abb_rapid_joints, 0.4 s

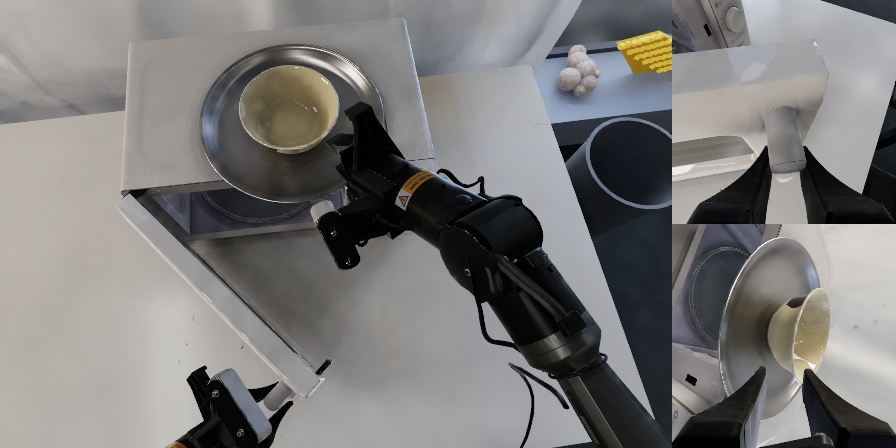R joints 22 95 -93 12 37 -101, 440 -64 331, 71 44 -55, 50 24 83, 29. L joints -45 62 -38 -12 26 17, 178 48 194, 38 -62 -68, -85 -52 0, 21. Camera 197 -30 781, 34 -4 -94, -11 -99 0
T_ROB_R: MoveAbsJ [22.3,95.0,-93.0,12.4,36.7,-101.2], vmax, fine, tool0;
T_ROB_R: g_MoveTo 29.0;
T_ROB_L: MoveAbsJ [-45.4,62.2,-38.3,-12.5,26.1,17.2], vmax, fine, tool0;
T_ROB_L: g_MoveTo 20.8;

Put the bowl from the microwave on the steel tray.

T_ROB_R: MoveAbsJ [18.4,82.9,-81.9,12.3,30.7,-101.0], vmax, fine, tool0;
T_ROB_R: g_MoveTo 29.7;
T_ROB_L: MoveAbsJ [-54.2,77.9,-49.3,27.8,23.0,-35.2], vmax, fine, tool0;
T_ROB_L: g_MoveTo 0.5;
